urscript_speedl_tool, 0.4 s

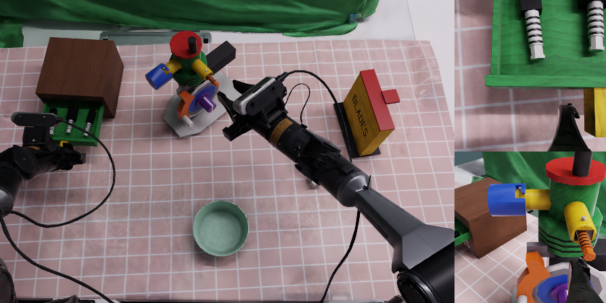R 14 686 396, -65 28 71, 74 0 67, 35. L -349 836 333, 3 87 50, 100 0 -6, 33. Camera 912, 1 93 37, 100 -1 0

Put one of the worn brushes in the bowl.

speedl(in_tool([-0.001, -0.001, 0.000, 0.00, 0.00, 0.00]), a=5) # right
rq_move(167) # right
speedl(in_tool([0.063, 0.018, -0.073, -0.01, -0.07, 0.00]), a=5) # left
rq_move(167) # left
